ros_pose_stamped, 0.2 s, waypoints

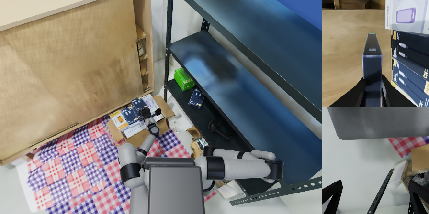R 77 -225 441, -43 -1 -90, 89 -15 -43, 89. L 545 178 373, 83 39 -39, -36 -16 -92, 17. Camera -174 29 1640, 51 1 -86, 3 -100 1
right_pose: {position: {x: 0.0769, y: -0.2246, z: 0.4414}, orientation: {x: -0.738, y: -0.638, z: 0.172, w: 0.140}}
right_gripper: {position: 0.0890}
left_pose: {position: {x: 0.5447, y: 0.1779, z: 0.3725}, orientation: {x: -0.703, y: 0.450, z: -0.297, w: 0.464}}
left_gripper: {position: 0.0171}

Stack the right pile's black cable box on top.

right_pose: {position: {x: 0.0768, y: -0.2246, z: 0.4414}, orientation: {x: -0.738, y: -0.638, z: 0.172, w: 0.141}}
left_pose: {position: {x: 0.5456, y: 0.1238, z: 0.4205}, orientation: {x: -0.648, y: 0.515, z: -0.354, w: 0.437}}
left_gripper: {position: 0.0107}
